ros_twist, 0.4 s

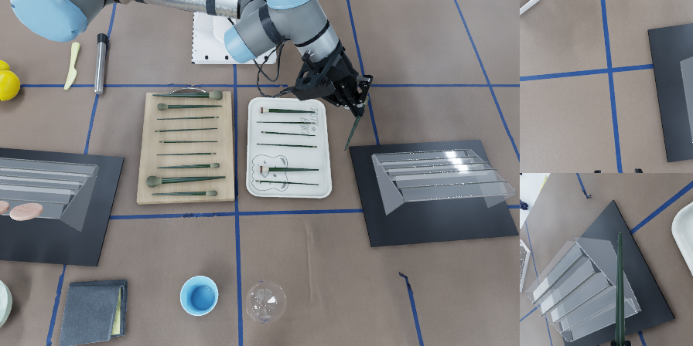R 421 273 182, 34 60 -72, -35 -63 -69, 8. L 488 806 217, 1 0 -100, -9 -100 0, 32. Camera 847 -13 808, -40 8 -91, 6 100 6

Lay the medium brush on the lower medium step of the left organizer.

right_twist: {linear: {x: 0.000, y: 0.000, z: 0.000}, angular: {x: 0.00, y: 0.00, z: 0.00}}
right_gripper: {position: 0.000}
left_twist: {linear: {x: 0.000, y: 0.000, z: 0.000}, angular: {x: 0.00, y: 0.00, z: 0.00}}
left_gripper: {position: 0.032}
